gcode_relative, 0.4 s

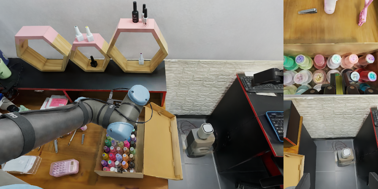R 372 -363 449, 47 1 -88, 0 -100 -1, 88. L 410 143 90, 10 42 -90, 99 -2 10, 13. Camera 69 -7 797, 59 3 -81, 4 -100 -1

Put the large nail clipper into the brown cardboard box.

T2 G91 G1 X-0.9 Y-0.8 Z2.9 A-0.1 B-0.2 C-0.1 S30.0
